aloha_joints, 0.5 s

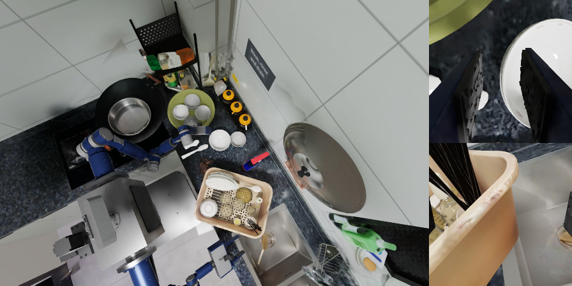R joints -138 78 124 -145 46 35 3, 387 -400 171, 93 -1 -36, -11 -95 -28, 86. L joints -112 -115 107 -104 29 109 -68, 517 284 151, 39 6 -92, 80 -51 31, 23. Camera 391 -93 1353, 12 23 -97, 89 -46 0
[-1.950, -2.012, 1.873, -1.816, 0.512, 1.905, -1.178, 0.27, -2.409, 1.370, 2.158, -2.524, 0.805, 0.604, 0.053, 1.00]

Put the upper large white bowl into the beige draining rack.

[-1.978, -2.013, 1.764, -1.744, 0.376, 1.877, -1.155, 0.27, -2.409, 1.370, 2.158, -2.524, 0.805, 0.604, 0.053, 1.00]
